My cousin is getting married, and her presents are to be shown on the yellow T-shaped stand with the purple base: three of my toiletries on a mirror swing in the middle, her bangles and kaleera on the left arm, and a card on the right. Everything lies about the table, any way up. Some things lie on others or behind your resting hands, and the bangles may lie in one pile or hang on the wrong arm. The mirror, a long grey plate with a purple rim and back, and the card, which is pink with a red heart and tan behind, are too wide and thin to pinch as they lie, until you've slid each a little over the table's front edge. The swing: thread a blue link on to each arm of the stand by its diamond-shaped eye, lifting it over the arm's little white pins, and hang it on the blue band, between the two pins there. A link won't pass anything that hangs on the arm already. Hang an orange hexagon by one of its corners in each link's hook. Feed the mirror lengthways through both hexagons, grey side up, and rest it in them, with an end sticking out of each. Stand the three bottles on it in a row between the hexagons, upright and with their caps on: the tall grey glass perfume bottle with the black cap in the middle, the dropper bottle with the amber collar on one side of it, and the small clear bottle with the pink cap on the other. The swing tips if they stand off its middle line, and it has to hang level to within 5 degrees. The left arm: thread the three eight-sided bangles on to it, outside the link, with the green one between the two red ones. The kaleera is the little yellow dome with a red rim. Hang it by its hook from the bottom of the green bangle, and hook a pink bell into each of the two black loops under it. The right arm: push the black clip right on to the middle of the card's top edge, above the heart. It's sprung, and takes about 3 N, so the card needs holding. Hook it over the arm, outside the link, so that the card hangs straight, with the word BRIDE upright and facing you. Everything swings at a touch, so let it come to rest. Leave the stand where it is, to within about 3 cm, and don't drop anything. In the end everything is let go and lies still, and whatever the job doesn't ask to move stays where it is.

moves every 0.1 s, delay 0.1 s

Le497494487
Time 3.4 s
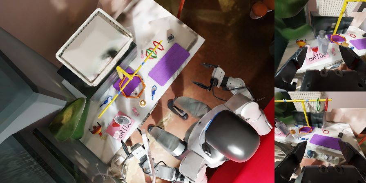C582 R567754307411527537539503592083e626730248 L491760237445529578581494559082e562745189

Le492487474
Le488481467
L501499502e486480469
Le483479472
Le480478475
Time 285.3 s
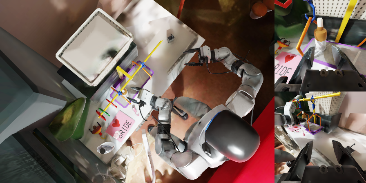C582 R554761326402518493493501600050e617727297 L490767284410528534535500594043e529748222

L512500499500507499500
L512501499500507499500e505504490
L513502499500507499500e506504490
L510500499499506500500
L506499500500504500500
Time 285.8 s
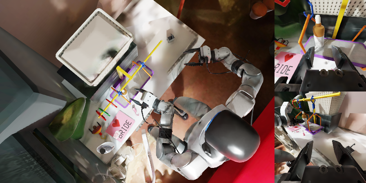C582 R554761326402518493493501600050e617727297 L494767283413529541543500590043e530749218

L505501500
L504503500
L504502500
L503502500
L503503500
L503503500
L503503500
L503502500
L503503499
L503502499
L502502499
L502501500
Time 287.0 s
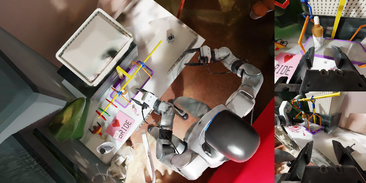C582 R554761326402518493493501600050e617727297 L495767284414528543545501589043e530749217

L502502500
L502502500
L502502500
L502502500
L502502500
L502501500
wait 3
L511503489
L521505478
L523502477
L513501474502501501514
L505504468502500501514
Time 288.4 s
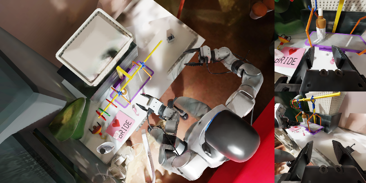C582 R554761326402518493493501600050e617727297 L501769277415530543546501589046e532750210

L501504472502500501508
L496504474
L490506471e503493471
L486508465e502490468
L489502477
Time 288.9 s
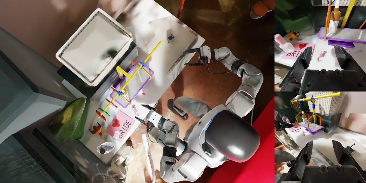C582 R554761326402518493493501600050e617727297 L500773262415529543546501589056e533748197

L487502477501499500500
L486506472
L482511463
L487508474
L485508473
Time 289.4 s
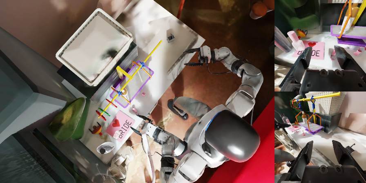C582 R554761326402518493493501600050e617727297 L494776250415529544546501589056e533744188

L483508470
L481510466500497500500
L485507474
L486506478
L486505479
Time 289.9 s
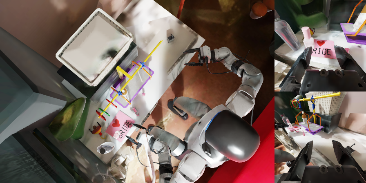C582 R554761326402518493493501600050e617727297 L489778240415528544545499589056e533740183

L486505481
L488504482
L490504484
L491504485498498500500
L491504486498497500500
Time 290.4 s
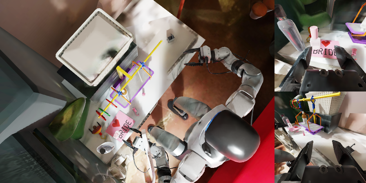C582 R554761326402518493493501600050e617727297 L485779236415527544546499589056e532738181

L491503486498497500500
L491503485
L493503487
L494502489
L495502491
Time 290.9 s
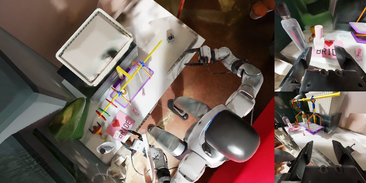C582 R554761326402518493493501600050e617727297 L483780233414528543545499589056e532738180

L496502492
L496502492
L497501492
L497501492
L497501492
L496501493
L496501493
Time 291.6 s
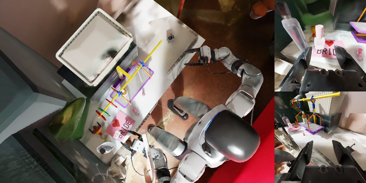C582 R554761326402518493493501600050e617727297 L483780233414528543545500589056e532738180

L497501494
L497501495
L497501495
L497501495
L498501495
L498501495
L498501496
L498501496
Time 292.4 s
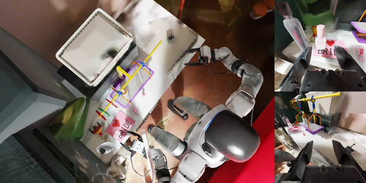C582 R554761326402518493493501600050e617727297 L482780232414528542544500590056e531738181

L498501496
L498500497
L499501497
L499501497
L499501497
L499501497
L499501497
L499501497
L489504501
L479508506
L476510508
L478511507
L482510504
L485509504
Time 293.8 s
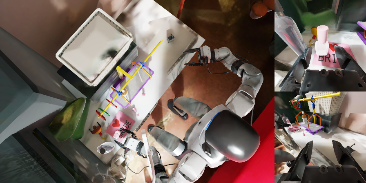C582 R554761326402518493493501600050e617727297 L474783235414528542544500590056e529740185

L491506501
L495503500
L498500499500500500460
L498500500500500500460
L499500501500500500460
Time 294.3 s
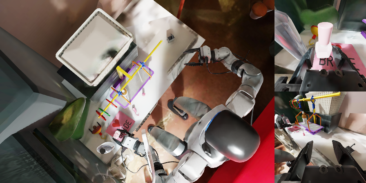C582 R554761326402518493493501600050e617727297 L472785236414529542544501590039e528741187

L498499500500500500465
L498499500500500500465
L499500501500500500465
L498491500
L499483500
L499475502
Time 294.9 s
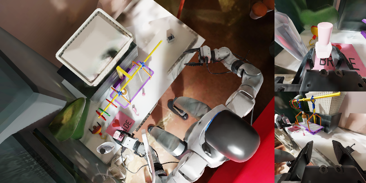C582 R554761326402518493493501600050e617727297 L472784235414529542544501590036e528740186

L499473503
L499481503
L499490503
L498496502
L497497500
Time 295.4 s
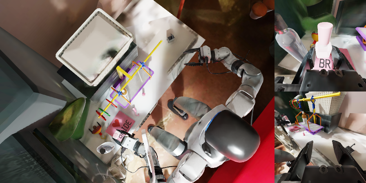C582 R554761326402518493493501600050e617727297 L472777236414529542545501589036e526736182

L497496500
L497496500
L497496501
L497496500
L497497500
L497496500
L497496500
L498497500
L498497501
L497496501
L497497500
L497497501
L497496501
L497496501
L497496501
L497496501
L498496501
L498497501
L498498500
L498498500
L498498500
L511494508499503501490
L523489517498507501490
